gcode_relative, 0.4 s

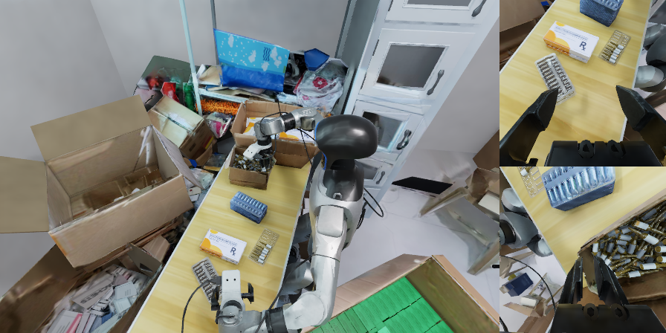R 253 -191 137, -15 25 -96, 84 -48 -25, 14. L 214 285 115, 24 -68 -69, -94 -35 2, 82. Camera 92 515 920, 21 -65 -74, -95 -31 0

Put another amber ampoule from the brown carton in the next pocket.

T1 G91 G1 X-0.1 Y-0.6 Z-0.5 A0.0 B0.0 C0.0 S14.7
T2 G91 G1 X0.0 Y0.0 Z0.0 A0.0 B0.0 C0.0 S82.2
